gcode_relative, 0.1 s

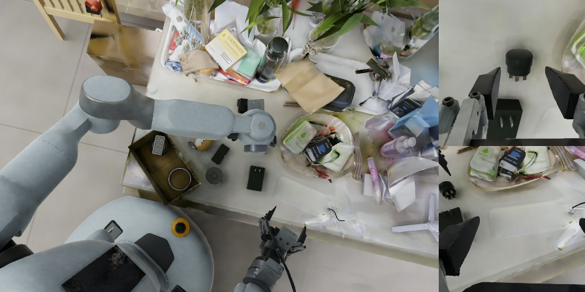R 412 -216 140, 79 12 -59, 16 -99 2, 98. L 525 -17 55, 12 -13 -98, 69 -71 18, 49. Camera 324 -27 1220, 9 9 -99, 69 -73 -1

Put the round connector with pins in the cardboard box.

T2 G91 G1 X1.0 Y0.5 Z-7.9 A0.2 B-0.1 C0.0 S50.0
